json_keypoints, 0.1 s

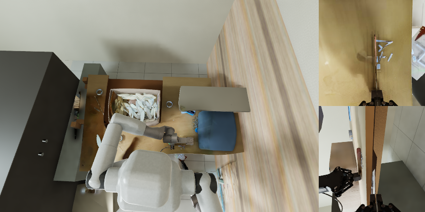R 100 -203 -5, 92 34 -20, -21 0 -98, 2. L 216 -132 12, -7 -15 -99, -100 1 7, 0. Camera 63 -46 1204, 36 2 -93, 4 -100 -1
{"right": {"points": [-10.6, -244.1, 18.7, 101.9, -202.9, 5.8, 97.4, -203.0, -15.3]}, "left": {"points": [224.5, -115.0, 130.0, 206.0, -132.3, 12.3, 226.5, -132.5, 10.9]}}

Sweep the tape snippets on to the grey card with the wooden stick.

{"right": {"points": [-10.6, -244.3, 18.6, 101.7, -203.0, 5.1, 97.6, -203.1, -14.5]}, "left": {"points": [218.8, -114.6, 129.9, 200.7, -132.7, 12.3, 220.6, -132.5, 10.9]}}
